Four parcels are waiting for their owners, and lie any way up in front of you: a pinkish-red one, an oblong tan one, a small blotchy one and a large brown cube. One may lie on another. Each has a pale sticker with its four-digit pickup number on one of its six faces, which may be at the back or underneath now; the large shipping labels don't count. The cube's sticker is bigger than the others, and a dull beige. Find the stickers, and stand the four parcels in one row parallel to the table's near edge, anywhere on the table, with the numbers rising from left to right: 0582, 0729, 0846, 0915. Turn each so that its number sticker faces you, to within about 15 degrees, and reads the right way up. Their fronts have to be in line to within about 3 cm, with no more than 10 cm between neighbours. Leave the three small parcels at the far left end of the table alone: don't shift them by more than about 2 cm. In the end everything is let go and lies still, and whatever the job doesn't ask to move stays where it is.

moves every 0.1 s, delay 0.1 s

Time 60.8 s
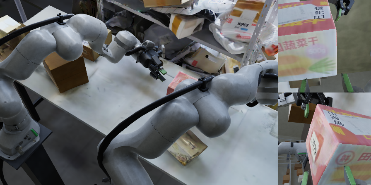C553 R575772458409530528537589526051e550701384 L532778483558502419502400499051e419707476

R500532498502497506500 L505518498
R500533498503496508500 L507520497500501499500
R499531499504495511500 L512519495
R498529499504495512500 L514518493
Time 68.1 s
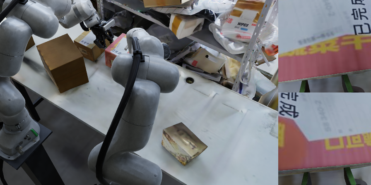C553 R494795531463574557550465579051e504680405 L460794551549581467447497415051e395679476

R490505506 L508505497
R489508506502499500500 L506508498500500498500
R491503506 L507503497
R492501504 L508501497
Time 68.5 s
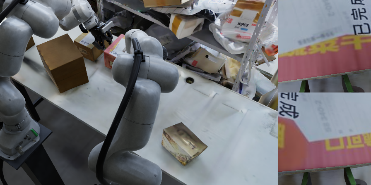C553 R493799533464573558549462578051e504683407 L459798552549581469447499415051e395679477

R493502503 L508502496
R493502503 L508502496
R493503503 L508502497
R493502503 L507502497
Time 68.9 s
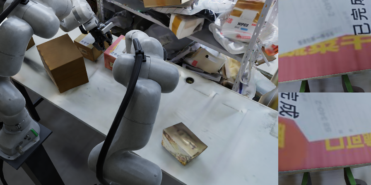C553 R493800533464573558549462578051e504684408 L459799552549581469447500415051e396680478

R493504503 L507503497
R494504503 L507503497
R494501503 L508501498
R494501502 L507501497
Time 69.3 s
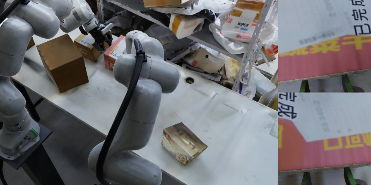C553 R493801533464573558549462578051e505685408 L459800552550581469447500415051e396680478

R494501502 L507501497
R494501502 L507501497
R494501502 L507501497
R494501502 L507501497
R494501502 L507501497
R494501502 L507501497
R494501502 L507501497
R494501502 L507501497
R494501502 L507501497
R494501502 L507501497
R494501502 L507501497
R497501500 L504501499
R500501498 L501501501
R506498495 L495497504
R511495491 L490493508
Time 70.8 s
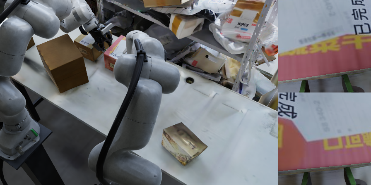C553 R493801533463572558549462578051e505684408 L459801553550580468447500415051e395680478

R511485491 L490484508
R505479493 L494478504
R501479497 L499478500
R500484497 L500482500
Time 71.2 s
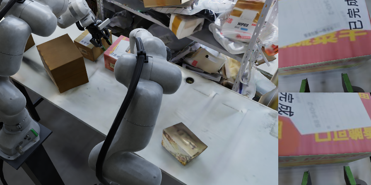C553 R496793531463572559549461578051e506680404 L456793555551580468447500415051e392678477

R504492489499501502500 L500477498
R508497481498501504500 L502469497
R512498472497501505500 L506465489497495502500
R513495470497501506500 L509471482494492503500
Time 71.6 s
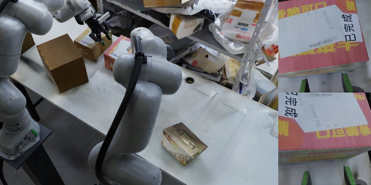C553 R498791526461572558551465578051e505676400 L456783554551580468448499414051e390674474

R508495476498501504500 L509483483495494503500
R509496474498501505500 L509489484495493503500
R511497471497501506500 L511492481494490503500
R514495466496501506500 L514491477494490503500
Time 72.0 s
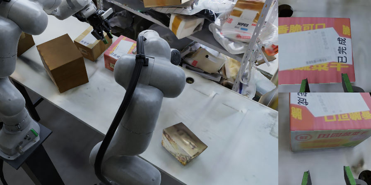C553 R503789516458571556555471578051e507671394 L460776547551579467458489410051e388669469

R514493467496501506500 L515493477494490504500
R512495467496501506500 L514497478492489504500
R512497469497501505500 L513499480493490503500
R514495469497501506500 L514498479494490503500
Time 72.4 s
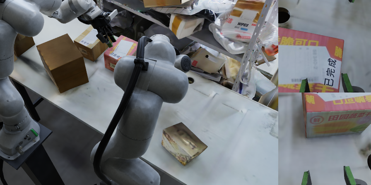C553 R510787501452570553559481578051e507665385 L467773536552579467475477406051e387665463

R511494468496501506500 L514498477493489504500
R512495470496501505500 L514499478494491503500
R513494470496501505500 L514500479494491503500
R512495469496501506500 L513499479492489504500
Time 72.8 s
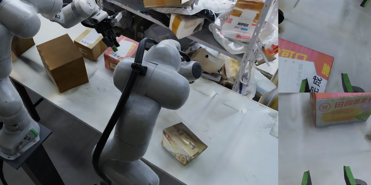C553 R514785491449569551561488578051e507662379 L472773528552579466488468406051e386663459

R512495469497501506500 L514498479493490503500
R512494469497501506500 L514499479494490503500
R511495469496501505500 L513500478493489504500
R512495470496501505500 L514499479493491504500
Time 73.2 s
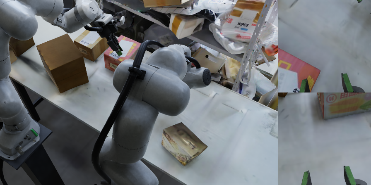C553 R519783479444567548563497577051e506660374 L477773520553578466504458409051e386662455

R513494470496501505500 L515498479493491503500
R512494468496501506500 L514499479492489503500
R511495470496501505500 L513499479494490503500
R512494470497501506495 L514500479494491504494
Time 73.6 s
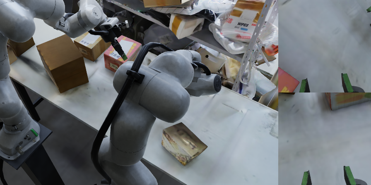C553 R525780465440565546565507576051e506658369 L484772509553577465520448417051e386661452

R512494469496501506495 L514501479492490504494
R512494470496501505500 L514502480493491503500
R512494469496501505500 L514503479494490503500
R511494470496501505500 L514503478493489504500
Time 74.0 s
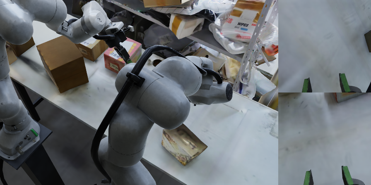C553 R530779455436564543565515574046e507657365 L489773502554577464532442425045e386660450

R512494470497501506500 L514504478493491504500
R513493469496501506500 L514504479493491504500
R512493469495501506500 L514505480492489504500
R513494472496501505500 L514505480493490503500
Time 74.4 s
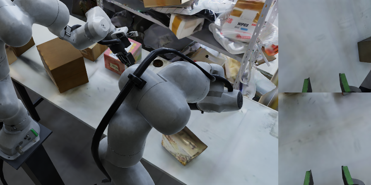C553 R535777443432561540565524572046e508657362 L494775492554576464546437437045e387660447

R513493471497501505495 L515505479493491503495
R512494469496500505495 L515504479492490504495
R512494471496500505500 L514504480493491504500
R513494471496501506500 L515505479494491504500
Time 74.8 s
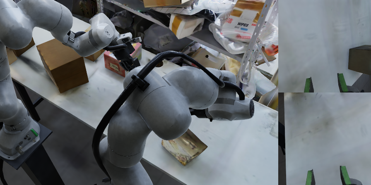C553 R541774430429559538564533570041e509657360 L500776483555575463558434451040e389660446

R513495470496501506500 L515505479493490504500
R513495471496501505500 L515505479493490504500
R514495471496501505500 L515505479493490504500
R513495471496500506500 L515505479492490504500
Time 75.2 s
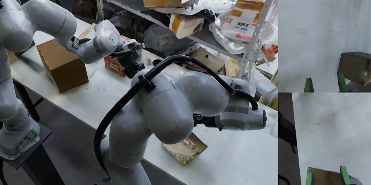C553 R546772418425556536563541566041e513658358 L505778474555575463568434467040e391661444

R513496471496500506500 L515504480493491504500
R514496470496501505500 L515505480493491504500
R513496470495500505500 L515504480492490504500
R512495471496500505500 L515504480493491503500
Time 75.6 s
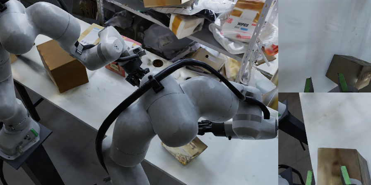C553 R552771406422553533560550563041e517659357 L511780465555574462575436484040e394662442

R514497471497501506500 L516505480493491504500
R513499470496501505500 L516505478492490504500
R513499471496500505500 L516505480493491504500
R513503472496500505500 L516505480493490504500
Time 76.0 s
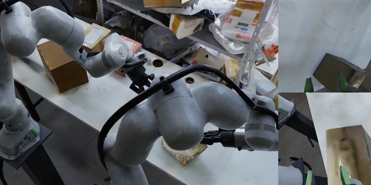C553 R557770394419549530557558559041e523662356 L516782456556574462580440501040e398663440

R513507471496500505500 L516504479492490505500
R512509472496501505500 L515505479493491504500
R512512474497501505500 L516505479493490504500
R511517476497500504500 L517505478491489504500
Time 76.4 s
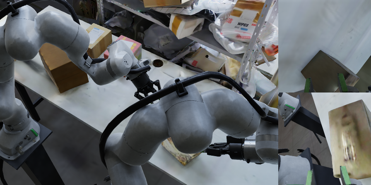C553 R562773382416546528554565554041e530666356 L522784447556573461582446518040e401665438

R509518479497500504500 L515504480493491504500
R506520487498500503500 L514504483494493503500
R504519494 L512503485494493503500
R502520497 L511504486494494503500
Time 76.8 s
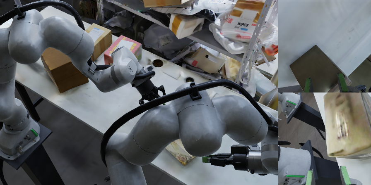C553 R566782375414543526551569551041e538672356 L528785438557572460582455535040e405667437

R501517497 L509504489496494502500
R501508498 L506501495498497501500
R501506499 L505501495498498501500
R501507500 L505501495498497501500
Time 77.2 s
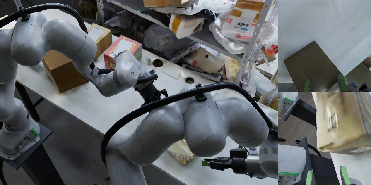C553 R566787374414543526550569551041e541674357 L530786435557572461581458541040e407669436

R500510500 L505503494498497501500
R500509500 L505502495498497501500
R500507501 L505501496498498501500
R501506501 L505501496498498501500
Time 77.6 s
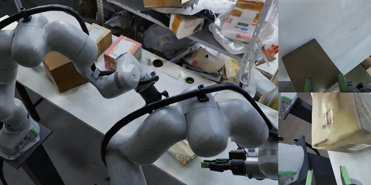C553 R566790374414543526550570551041e542676358 L531787432557572461580460545040e408669435

R501507501 L505502494498498501500
R501505501 L504502497
R500502501 L502501500
hold
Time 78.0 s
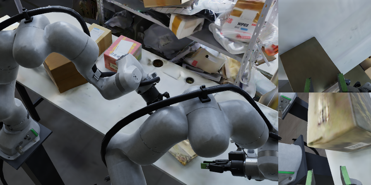C553 R566793374414543526550570551041e544677358 L532787431557572461580462547040e409670435

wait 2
R499509503 L502511499
R498519505 L503521497
R494528511 L508530491
R491527515499499500500 L512528486
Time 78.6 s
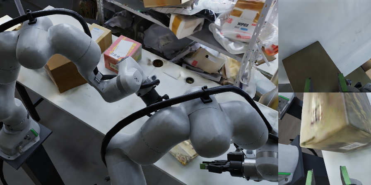C553 R565797375414543526550569551041e545679359 L532793430557572460580462547040e412672435

R490517517 L513519484
R490508517 L512512485500499499500
R492502513 L510504488
R493501510 L508504490
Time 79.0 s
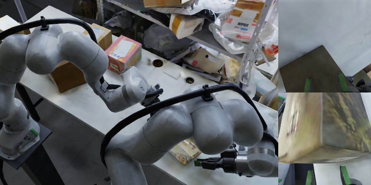C553 R561804382413543525550570552041e546681362 L537800423558571460579462547040e418678434

R494500509 L506503492
R495500509 L507501493
R495499508 L506501492
R493498510 L507500490
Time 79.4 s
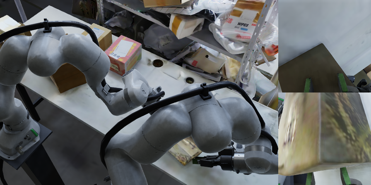C553 R560804384414544525550570551041e545680363 L538801421558572461579461548040e419680433

R491494515501503501500 L506496497499503500500
R488490520501506501500 L506491504498506500500
R484490529501511502500 L506491517497511500500
R481493534501513501500 L506493523498513500500
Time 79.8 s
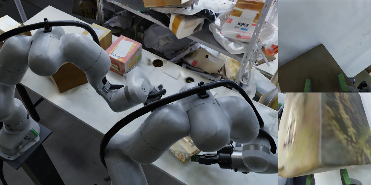C553 R558802389416544531554570547041e543678362 L540799427555572458582461542040e419680436

R485498526501509501500 L505498512498509500500
R486499525501509501500 L506499511498509501500
R486497530501512501500 L507498515499512500500
R484496532501512501500 L506496518498512500500
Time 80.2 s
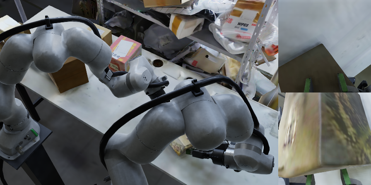C553 R554802396420544541559570540041e539674362 L540799436549572452587461531040e420682441

R483497534500512500500 L505498519497512500500
R484497535501513501500 L506499520499514500500
R485497531502512501500 L506498515498513501500
R486497532501511500500 L506498515497512501500
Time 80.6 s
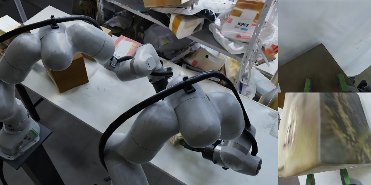C553 R547802408429543556566570529041e534670362 L541799450539572442591462513040e423688449

R488497532500511500500 L506499514499511501500
R488497530501511501500 L505498511498510501500
R490497526501508500500 L504499508498508501500
R494497522501507500500 L504499503498507500500
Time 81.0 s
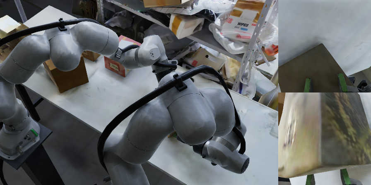C553 R543802416437544564569570520041e530667363 L542799458532572439592462503040e426695454

R493497520501506500500 L503499501498507500500
R495496519501505500500 L502499500498505501500
R496498515501504501500 L502500497499504501500
R498499512501503501500 L502501495498504501500
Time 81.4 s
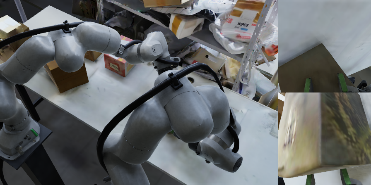C553 R541803421442544568570570515041e528666363 L543800463528572437592462497040e427701457

R498501512501503500500 L501503496498503501500
R498501513502503500500 L501503498498503500500
R497501511502503500500 L501502497498503500500
R498500509 L501501495498503501500
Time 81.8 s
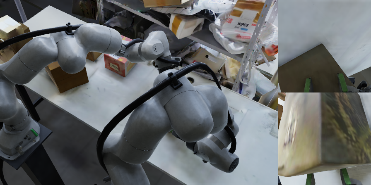C553 R540804423444544570571570513041e527666364 L543801465526572436592462494040e428704459

R500499508 L501501494
R501498507 L501500493
R501498507 L500500493
R501498506 L500500493
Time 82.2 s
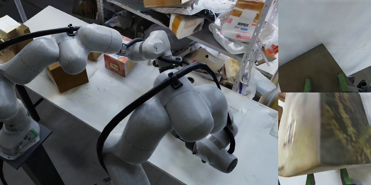C553 R539804423445544571571570512041e528666364 L544801465524572435592462492040e429706460

R501498506 L500500493
R501498506 L500500493
R501498506 L500500493
R501498506 L500500493
R501498506 L500500492
R501498506 L500500492
R501498506 L500500492
R501498506 L500500492
R501498506 L500500492
R501498503 L500500496
R500499499 L500499499
R500496491 L501495508
R499493483 L501492516
R499485484 L501484515
R499478491 L500480508
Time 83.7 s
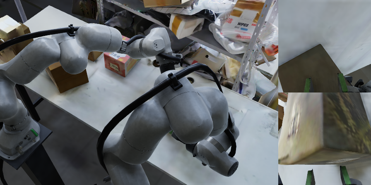C553 R540803419445543572571570512041e526665362 L544798469524571434592462493040e428708461

R498477498 L500479500
R498481499 L499482499
R498476499 L497479499501500500500
R499469499 L498472499
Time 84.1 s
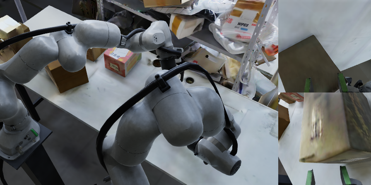C553 R539793418445543572571570513041e516659357 L545789470524571434592462492040e426703461

R501456500498500501500 L494464495505504497500
R501451501496501503500 L490463492508507494500
R505459507490502507500 L487470488511508492500
R509470511486503510500 L486477488513508490500
